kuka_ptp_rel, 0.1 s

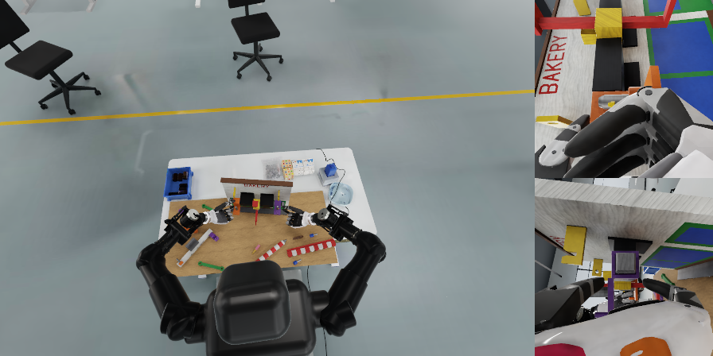R joints 75 -38 -20 73 72 -5 -29, 459 -113 192, 56 83 1, 9 -5 -99, 38, tips -25 115 190, -27 172 197, -32 130 140, -50 131 137, -69 135 136. L joints -57 28 -10 -58 -50 10 37, 496 135 176, 64 -76 7, 11 1 -99, 63, tips 26 107 192, 27 185 197, 33 132 138, 50 134 137, 68 137 134. Camera 8 -25 1314, 49 -1 -87, -2 -100 0

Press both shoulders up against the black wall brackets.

R: GRIP(43.6)
L: PTP_REL {A1 0.00, A2 -0.02, A3 -0.03, A4 -0.01, A5 -0.06, A6 0.07, A7 0.01}
L: GRIP(59.2)
